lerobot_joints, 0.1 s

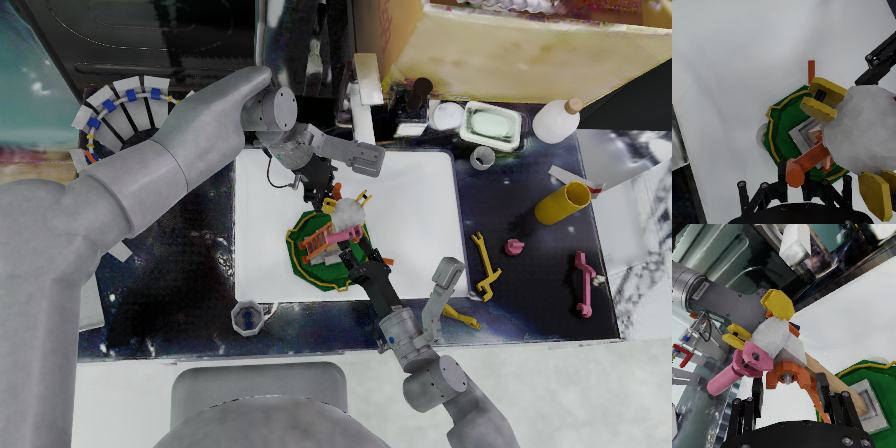R joints -39 41 -13 -123 65 -11 -2, 361 -158 55, 91 38 -19, 18 -75 -64, 50. L joints -83 0 105 -46 -45 14 -60, 467 -119 33, -15 -49 -86, -96 29 0, 12. Camera 138 10 881, 30 -15 -94, -5 -99 15
{"right_j1.pos": -39.5, "right_j2.pos": 40.9, "right_j3.pos": -13.0, "right_j4.pos": -123.0, "right_j5.pos": 65.4, "right_j6.pos": -11.3, "right_j7.pos": -2.3, "right_grip.pos": 71, "left_j1.pos": -82.9, "left_j2.pos": -0.4, "left_j3.pos": 105.5, "left_j4.pos": -46.3, "left_j5.pos": -45.1, "left_j6.pos": 14.0, "left_j7.pos": -60.4, "left_grip.pos": 17}

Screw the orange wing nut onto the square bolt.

{"right_j1.pos": -48.3, "right_j2.pos": 43.8, "right_j3.pos": -10.1, "right_j4.pos": -127.9, "right_j5.pos": 59.9, "right_j6.pos": -15.2, "right_j7.pos": -4.2, "right_grip.pos": 47, "left_j1.pos": -82.9, "left_j2.pos": -0.4, "left_j3.pos": 105.5, "left_j4.pos": -46.3, "left_j5.pos": -45.1, "left_j6.pos": 14.0, "left_j7.pos": -60.4, "left_grip.pos": 0}
